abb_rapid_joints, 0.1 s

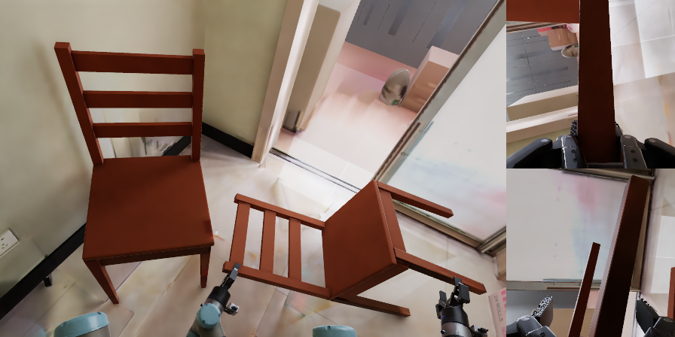R joints -1 -83 105 -184 -27 -110, 360 -879 488, 88 -45 -16, -17 2 -99, 87. L joints 23 -76 111 -29 51 98, 520 -142 222, 88 -46 -10, 1 24 -97, 37. Camera -10 8 1447, 66 -15 -74, -5 -99 16
T_ROB_R: MoveAbsJ [-1.1,-82.5,104.8,-183.6,-27.3,-109.7], vmax, fine, tool0;
T_ROB_R: g_MoveTo 87.2;
T_ROB_L: MoveAbsJ [23.1,-75.6,111.4,-28.6,50.7,98.4], vmax, fine, tool0;
T_ROB_L: g_MoveTo 36.8;

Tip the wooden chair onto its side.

T_ROB_R: g_MoveTo 87.6;
T_ROB_L: MoveAbsJ [23.0,-75.3,112.0,-30.2,50.5,97.8], vmax, fine, tool0;
T_ROB_L: g_MoveTo 0.0;
